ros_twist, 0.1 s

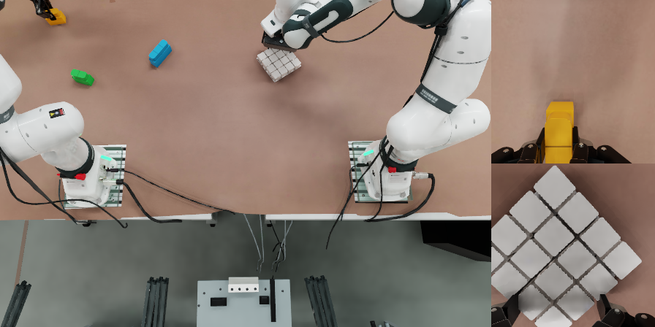R 458 -173 11, -2 2 -100, 21 98 2, 84. L 623 734 42, -1 0 -100, -99 -16 1, 31. Camera -289 -20 1163, 24 -1 -97, -2 -100 0

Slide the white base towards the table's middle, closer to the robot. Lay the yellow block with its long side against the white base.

right_twist: {linear: {x: -0.113, y: 0.020, z: 0.001}, angular: {x: 0.01, y: -0.04, z: -0.02}}
right_gripper: {position: 0.085}
left_twist: {linear: {x: 0.000, y: 0.000, z: 0.000}, angular: {x: 0.00, y: 0.02, z: -0.01}}
left_gripper: {position: 0.000}
